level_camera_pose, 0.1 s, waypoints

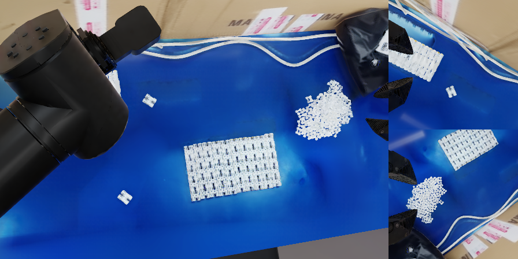R 449 710 145, -32 94 14, 39 0 92, 44. L -18 787 172, 14 98 11, 59 1 -81, 39. Camera 851, 18 97 14, 98 -19 0
R612677286468594514539500592044 L495697293514598511559501419039

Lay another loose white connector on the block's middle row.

R612677286469594513538500592045 L502697293515598511561500420040
